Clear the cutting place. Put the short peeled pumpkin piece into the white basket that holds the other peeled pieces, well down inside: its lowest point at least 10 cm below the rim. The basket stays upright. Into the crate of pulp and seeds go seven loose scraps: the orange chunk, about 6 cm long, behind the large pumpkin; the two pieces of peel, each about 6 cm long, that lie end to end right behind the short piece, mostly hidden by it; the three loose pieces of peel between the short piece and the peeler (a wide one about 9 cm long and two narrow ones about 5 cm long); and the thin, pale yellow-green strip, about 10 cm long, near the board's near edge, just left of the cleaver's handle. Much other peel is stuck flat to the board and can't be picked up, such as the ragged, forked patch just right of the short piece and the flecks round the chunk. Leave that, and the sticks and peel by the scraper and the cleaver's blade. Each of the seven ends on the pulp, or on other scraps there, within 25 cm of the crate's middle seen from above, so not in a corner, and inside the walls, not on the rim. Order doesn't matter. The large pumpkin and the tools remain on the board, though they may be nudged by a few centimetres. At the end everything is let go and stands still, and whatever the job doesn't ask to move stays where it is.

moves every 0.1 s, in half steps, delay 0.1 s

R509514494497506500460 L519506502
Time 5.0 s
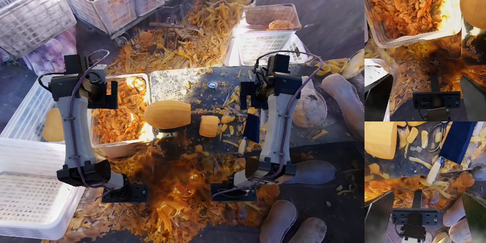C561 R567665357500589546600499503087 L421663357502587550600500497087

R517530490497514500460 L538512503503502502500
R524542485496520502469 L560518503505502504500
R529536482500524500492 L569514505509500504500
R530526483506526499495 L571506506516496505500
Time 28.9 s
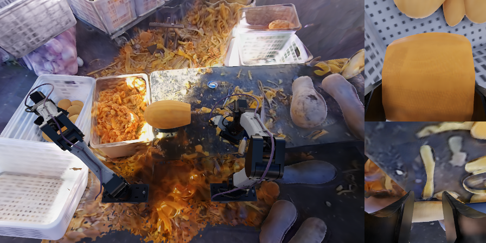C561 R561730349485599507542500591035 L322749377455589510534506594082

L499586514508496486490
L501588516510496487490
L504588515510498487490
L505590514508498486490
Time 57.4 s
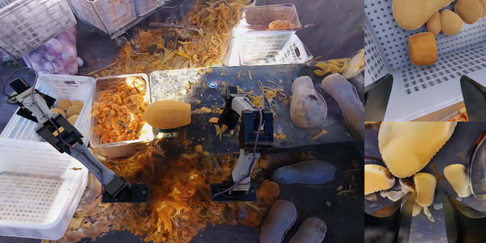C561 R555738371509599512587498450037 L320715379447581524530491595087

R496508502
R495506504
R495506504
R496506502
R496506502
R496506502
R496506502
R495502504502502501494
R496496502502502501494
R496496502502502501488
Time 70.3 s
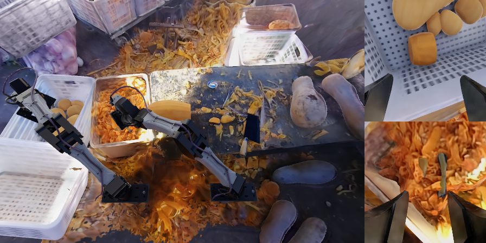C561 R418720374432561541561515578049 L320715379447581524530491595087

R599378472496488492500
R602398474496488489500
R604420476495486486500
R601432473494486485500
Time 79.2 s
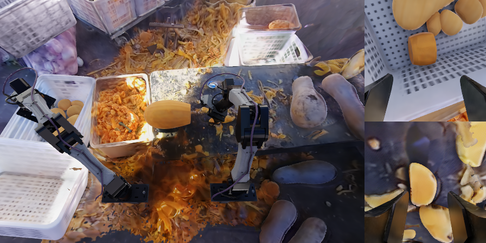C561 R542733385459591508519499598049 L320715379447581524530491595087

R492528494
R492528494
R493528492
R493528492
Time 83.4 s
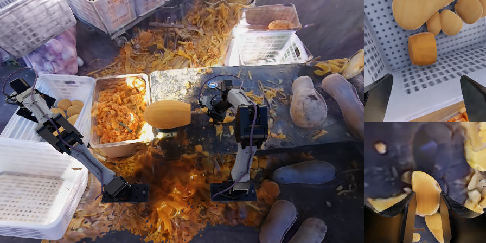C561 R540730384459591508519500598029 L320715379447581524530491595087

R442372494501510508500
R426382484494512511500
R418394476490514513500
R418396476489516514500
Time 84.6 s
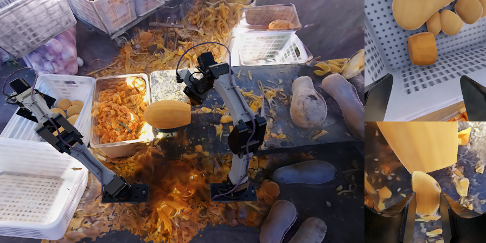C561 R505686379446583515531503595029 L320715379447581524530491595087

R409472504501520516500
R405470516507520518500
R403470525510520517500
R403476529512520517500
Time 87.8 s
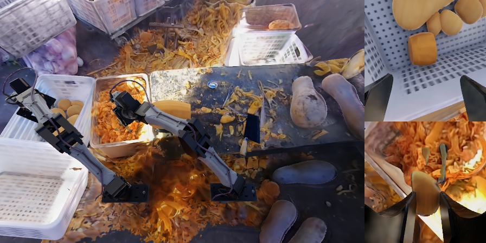C561 R419720372434567534557515580029 L320715379447581524530491595087

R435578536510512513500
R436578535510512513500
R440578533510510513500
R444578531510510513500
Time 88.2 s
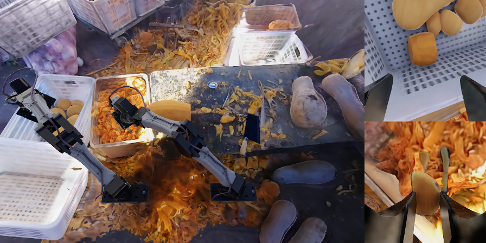C561 R414732374434567535558515580029 L320715379447581524530491595087

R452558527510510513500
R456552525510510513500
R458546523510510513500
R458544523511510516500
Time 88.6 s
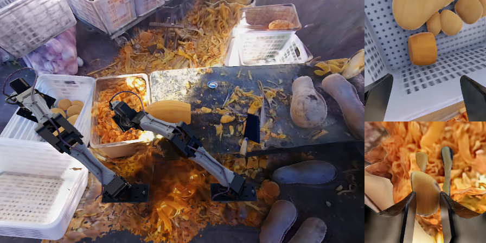C561 R412740375434567535558516580029 L320715379447581524530491595087

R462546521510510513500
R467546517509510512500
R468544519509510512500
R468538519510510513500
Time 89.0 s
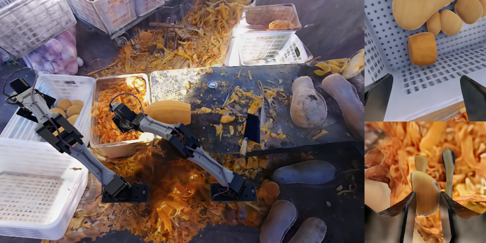C561 R410745375434567535559516579029 L320715379447581524530491595087

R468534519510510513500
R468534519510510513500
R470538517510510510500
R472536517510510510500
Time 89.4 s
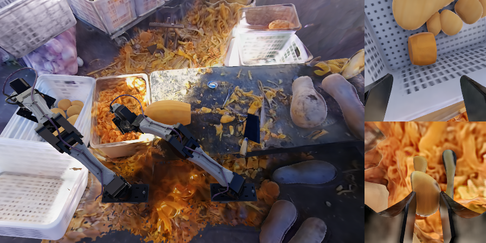C561 R410748375434566536559516579029 L320715379447581524530491595087

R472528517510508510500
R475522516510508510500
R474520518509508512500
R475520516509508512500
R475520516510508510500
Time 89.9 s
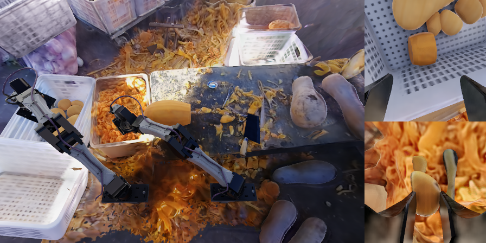C561 R409749375434565536559516579029 L320715379447581524530491595087

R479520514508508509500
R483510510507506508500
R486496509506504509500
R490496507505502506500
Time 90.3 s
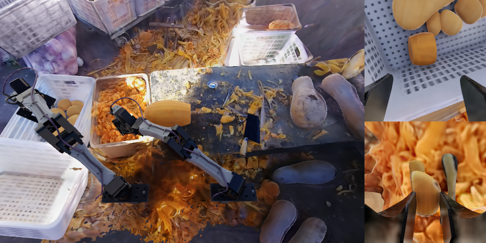C561 R407751377433562540561515578029 L320715379447581524530491595087

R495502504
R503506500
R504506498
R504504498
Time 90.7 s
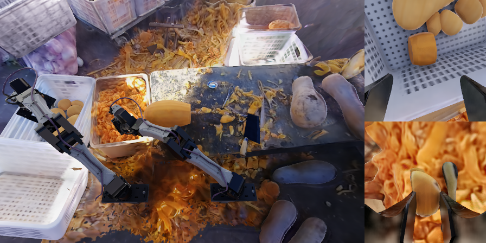C561 R406751377432560542561515578029 L320715379447581524530491595087

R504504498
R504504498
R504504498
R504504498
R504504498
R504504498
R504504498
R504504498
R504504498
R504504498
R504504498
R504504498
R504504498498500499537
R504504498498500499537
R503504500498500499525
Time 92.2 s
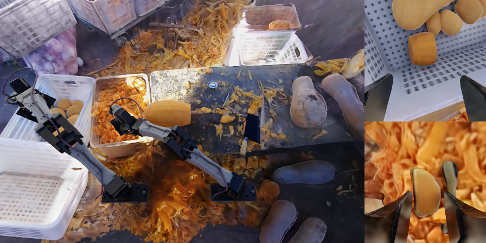C561 R406751377432561541561515578064 L320715379447581524530491595087

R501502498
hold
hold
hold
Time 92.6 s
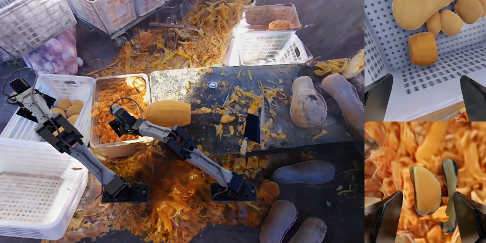C561 R406752377433561541561515578064 L320715379447581524530491595087

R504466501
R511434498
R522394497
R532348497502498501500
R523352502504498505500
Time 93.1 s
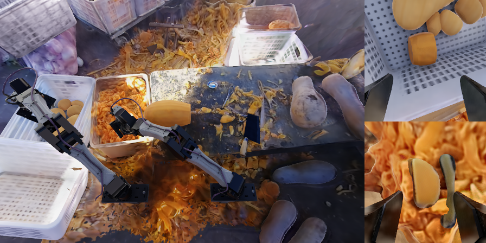C561 R410750375436566539562514577064 L320715379447581524530491595087

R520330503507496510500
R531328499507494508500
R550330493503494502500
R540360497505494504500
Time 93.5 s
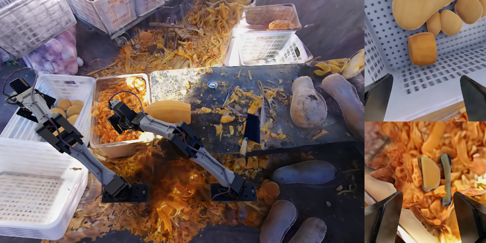C561 R413731374435565539561514578064 L320715379447581524530491595087

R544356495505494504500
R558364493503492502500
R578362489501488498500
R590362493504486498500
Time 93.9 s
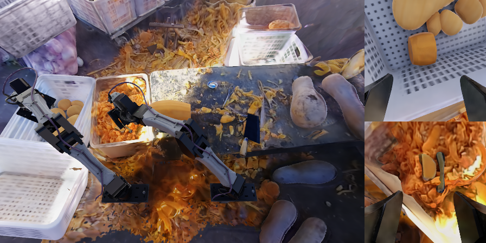C561 R420717373435566537559514579064 L320715379447581524530491595087

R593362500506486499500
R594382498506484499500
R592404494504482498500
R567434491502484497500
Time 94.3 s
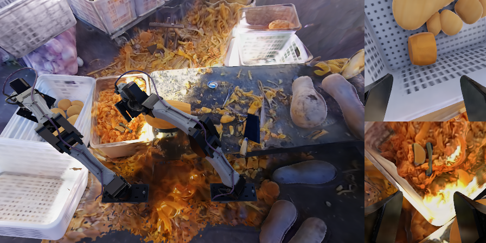C561 R434703375435567535556511582064 L320715379447581524530491595087

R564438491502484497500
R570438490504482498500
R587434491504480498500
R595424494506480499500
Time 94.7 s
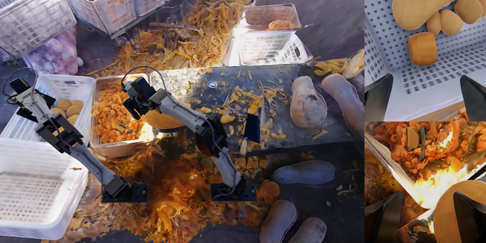C561 R444702374437571530552510585064 L320715379447581524530491595087

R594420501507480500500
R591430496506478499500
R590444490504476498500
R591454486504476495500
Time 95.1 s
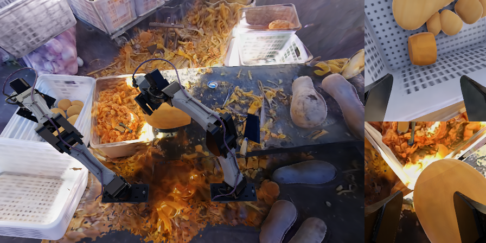C561 R457696378437573527547508588064 L320715379447581524530491595087

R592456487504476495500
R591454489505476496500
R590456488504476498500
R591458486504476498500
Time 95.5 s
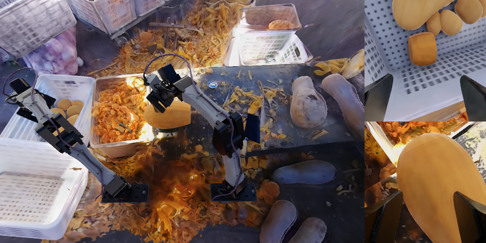C561 R471695380439576523541506591064 L320715379447581524530491595087

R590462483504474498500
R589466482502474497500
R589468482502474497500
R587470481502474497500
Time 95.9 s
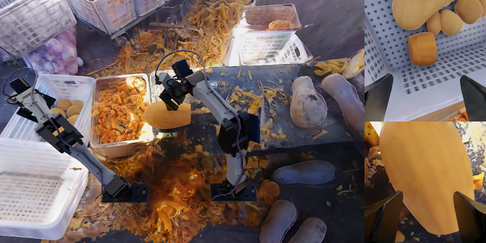C561 R485696382441579517534505594064 L320715379447581524530491595087

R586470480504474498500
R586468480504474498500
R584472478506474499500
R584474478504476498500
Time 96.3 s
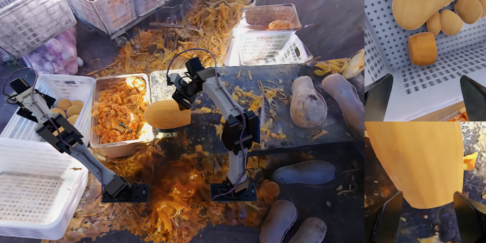C561 R499698384443582512527504596064 L320715379447581524530491595087

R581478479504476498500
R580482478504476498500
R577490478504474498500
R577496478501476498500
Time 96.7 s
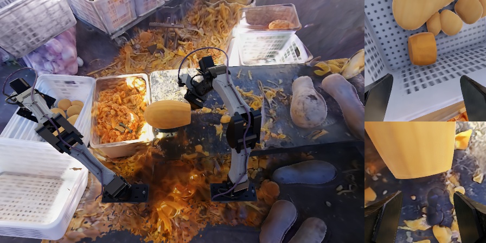C561 R512699386446583510519500598064 L320715379447581524530491595087

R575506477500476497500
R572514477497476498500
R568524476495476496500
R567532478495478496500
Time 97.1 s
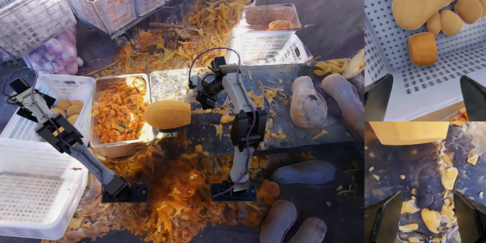C561 R525701387448585509511497599064 L320715379447581524530491595087

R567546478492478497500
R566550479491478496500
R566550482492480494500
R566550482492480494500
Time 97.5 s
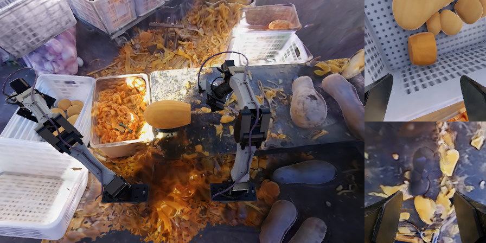C561 R536708388450587505503497600064 L320715379447581524530491595087

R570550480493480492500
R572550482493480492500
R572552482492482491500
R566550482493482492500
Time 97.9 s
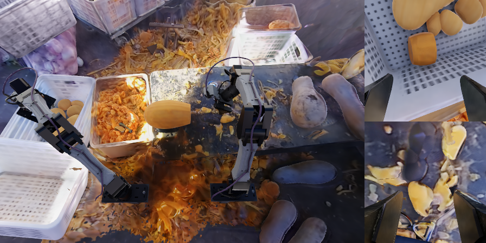C561 R547716389453588501496497600064 L320715379447581524530491595087

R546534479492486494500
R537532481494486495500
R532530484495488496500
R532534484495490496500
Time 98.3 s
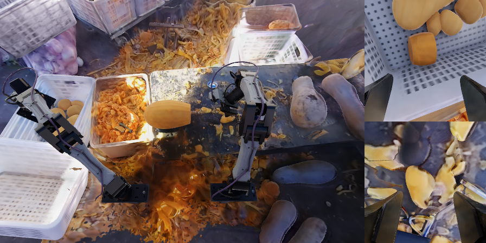C561 R553722388456590498490498600064 L320715379447581524530491595087

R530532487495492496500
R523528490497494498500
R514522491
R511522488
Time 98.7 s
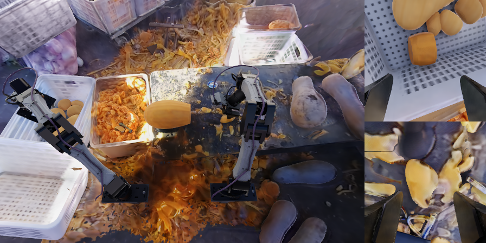C561 R556726388458591496488498599064 L320715379447581524530491595087

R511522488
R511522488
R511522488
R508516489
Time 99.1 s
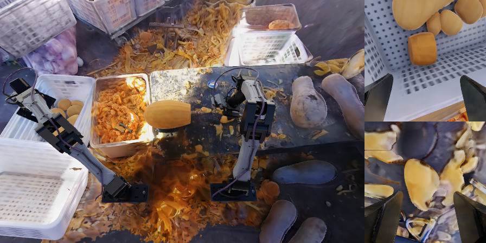C561 R557729388458591497487498599064 L320715379447581524530491595087

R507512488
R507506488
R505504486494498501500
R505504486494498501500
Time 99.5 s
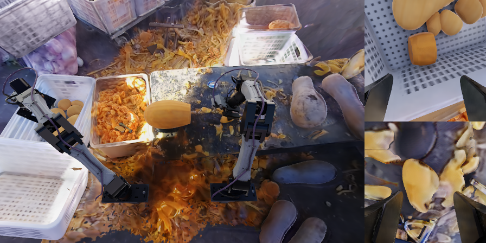C561 R557730388458591497487497599064 L320715379447581524530491595087

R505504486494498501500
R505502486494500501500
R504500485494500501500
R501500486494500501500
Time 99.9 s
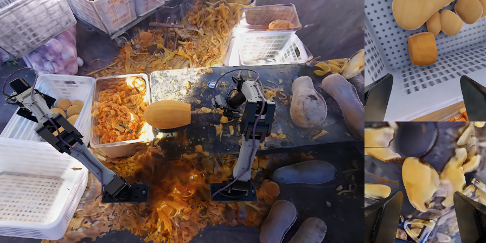C561 R558731388458591497487497599064 L320715379447581524530491595087

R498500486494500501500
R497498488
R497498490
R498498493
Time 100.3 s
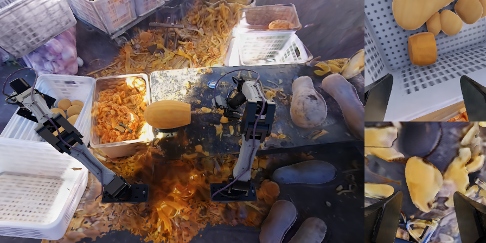C561 R558731387458591495486499599064 L320715379447581524530491595087

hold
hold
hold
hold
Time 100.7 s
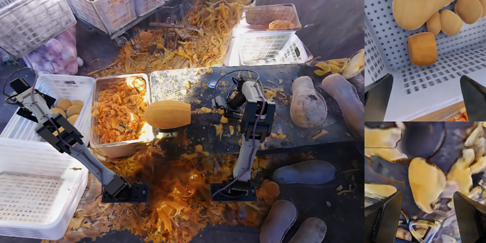C561 R558731386458590494486500599064 L320715379447581524530491595087

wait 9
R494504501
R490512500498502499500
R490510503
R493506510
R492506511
